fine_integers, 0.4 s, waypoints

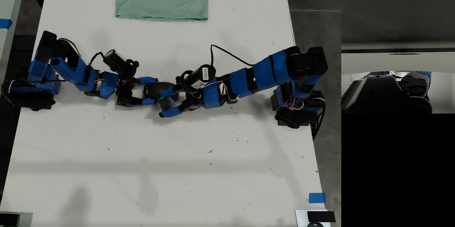R -41 -3 76, -10 91 -40, 98 16 12, 35. L 2 35 20, -2 -95 -32, 100 -3 1, 49. Camera -276 -16 657, 34 0 -94, 7 -100 3
-4105,-285,7555,-13230,-16781,-9983,3501,249,3505,1969,14751,14214,-10386,4927

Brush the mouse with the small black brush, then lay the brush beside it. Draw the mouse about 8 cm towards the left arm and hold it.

-3745,-214,7767,-13235,-16701,-10016,1926,225,3505,1967,14759,14209,-10389,3389
